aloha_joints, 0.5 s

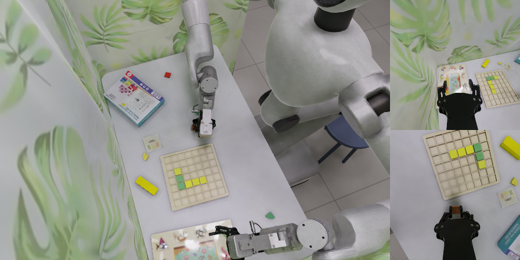R joints 70 41 -108 -114 75 46 -17, 308 -28 46, 17 34 -93, 94 -33 6, 23. L joints 30 56 -31 -122 -65 48 1, 428 378 242, 78 -14 -60, -17 -99 1, 71. Camera 482 351 985, -14 -39 -91, -94 34 0
[0.531, 0.986, -0.536, -2.126, -1.131, 0.832, 0.017, 1.00, 1.228, 0.717, -1.884, -1.998, 1.316, 0.798, -0.289, 0.33]

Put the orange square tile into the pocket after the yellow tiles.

[0.531, 0.986, -0.536, -2.126, -1.131, 0.832, 0.017, 1.00, 1.218, 0.527, -1.849, -1.874, 1.307, 0.821, -0.260, 0.17]
